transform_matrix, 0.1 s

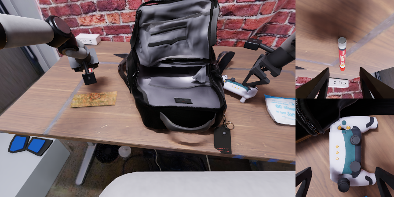R 505 -322 103, 26 31 -91, 76 -65 0, 89. L 610 326 78, 49 22 -84, -40 92 0, 44. Base. Camera 64 61 440, 70 0 -71, 0 -100 0
right matrix: 0.596 0.758 0.264 0.505 0.694 -0.652 0.305 -0.322 0.404 0.001 -0.915 0.103; gripper: 0.089
left matrix: -0.773 -0.403 0.490 0.610 -0.340 0.915 0.216 0.326 -0.535 0.001 -0.845 0.078; gripper: 0.044
base: 0.000 0.000 0.000

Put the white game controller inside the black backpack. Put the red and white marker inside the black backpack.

right matrix: 0.600 0.756 0.263 0.505 0.690 -0.655 0.309 -0.321 0.406 -0.004 -0.914 0.101; gripper: 0.090
left matrix: -0.776 -0.394 0.492 0.610 -0.332 0.919 0.212 0.325 -0.536 0.002 -0.844 0.075; gripper: 0.045
